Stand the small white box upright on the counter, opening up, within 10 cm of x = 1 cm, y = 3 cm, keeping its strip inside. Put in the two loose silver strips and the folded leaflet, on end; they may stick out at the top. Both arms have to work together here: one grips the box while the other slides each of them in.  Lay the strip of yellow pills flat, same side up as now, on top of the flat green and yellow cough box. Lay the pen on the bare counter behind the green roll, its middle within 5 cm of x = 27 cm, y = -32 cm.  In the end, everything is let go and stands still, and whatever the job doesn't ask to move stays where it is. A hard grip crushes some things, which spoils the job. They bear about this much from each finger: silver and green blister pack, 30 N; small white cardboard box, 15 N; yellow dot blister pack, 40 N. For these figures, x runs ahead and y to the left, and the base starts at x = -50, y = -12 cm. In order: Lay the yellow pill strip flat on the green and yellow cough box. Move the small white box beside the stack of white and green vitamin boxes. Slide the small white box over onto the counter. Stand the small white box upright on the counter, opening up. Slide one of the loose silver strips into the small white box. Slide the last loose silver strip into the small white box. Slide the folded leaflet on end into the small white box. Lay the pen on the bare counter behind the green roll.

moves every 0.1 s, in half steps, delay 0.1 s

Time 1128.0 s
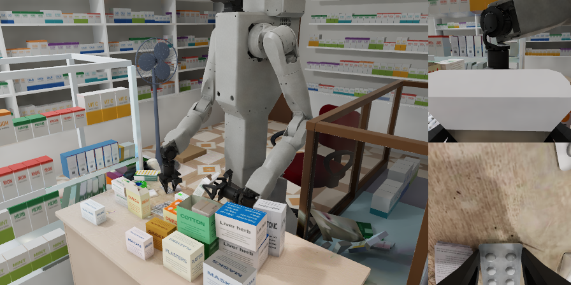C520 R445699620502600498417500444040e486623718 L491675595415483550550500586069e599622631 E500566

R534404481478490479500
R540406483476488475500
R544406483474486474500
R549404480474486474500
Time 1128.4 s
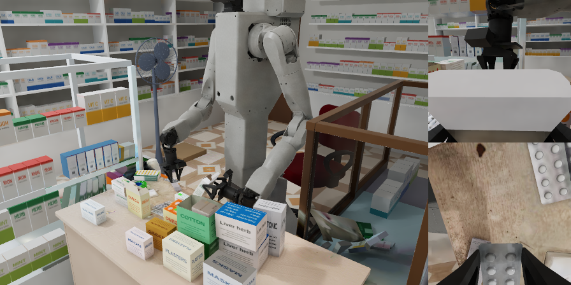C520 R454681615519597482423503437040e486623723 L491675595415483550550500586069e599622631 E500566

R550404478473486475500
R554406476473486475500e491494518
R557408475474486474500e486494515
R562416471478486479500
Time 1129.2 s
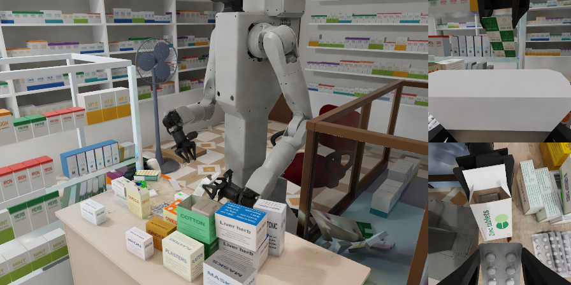C520 R477651602549577460434503425040e489624724 L491675595415483550550500586069e599622631 E500566

R589426451483488482500
R557434456484494487500
R555442460486494488500
R557450463489494488500e504498476
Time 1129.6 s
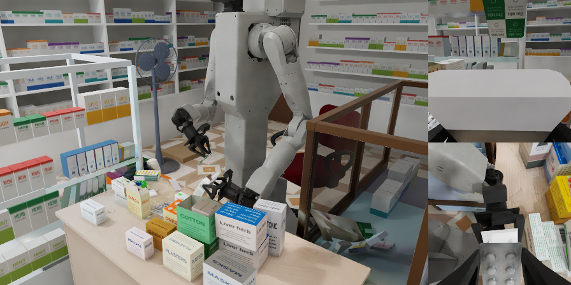C520 R495639593561566455440501420040e493625719 L491675595415483550550500586069e599622631 E500566

R540468479493496493500e490496489
R533486483493494493500
R519494479493496493500
R526498479493496493500
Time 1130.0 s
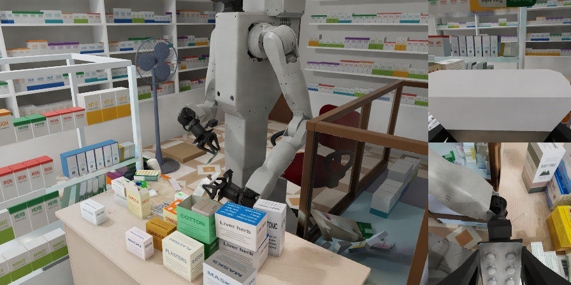C520 R503636588566560454443500418040e495625715 L491675595415483550550500586069e599622631 E500566

R529492478493496493500
R521492490496496495500
R509502497
R500510500498498499500
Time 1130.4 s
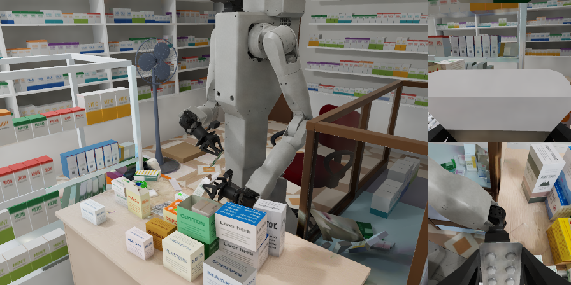C520 R507636585568556453444498417040e497625713 L491675595415483550550500586069e599622631 E500566

R502512501
R503512502499500497500
R502510501
R502510501499498497500e492498505
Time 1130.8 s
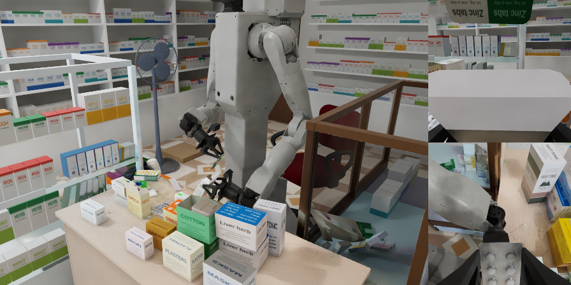C520 R508639584569555453445498417040e498625713 L491675595415483550550500586069e599622631 E500566

R500508500e491496503
hold
R494496501
R494492501
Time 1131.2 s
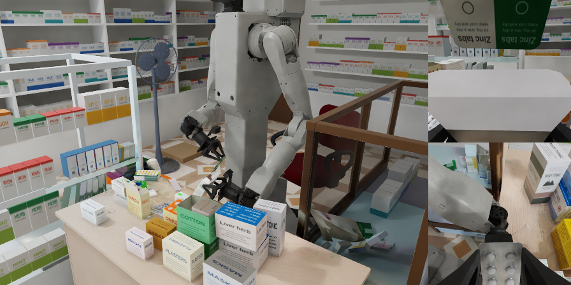C520 R509641585570554453445499416040e498625714 L491675595415483550550500586069e599622631 E500566

R494492501
R494494501
R497496501
hold
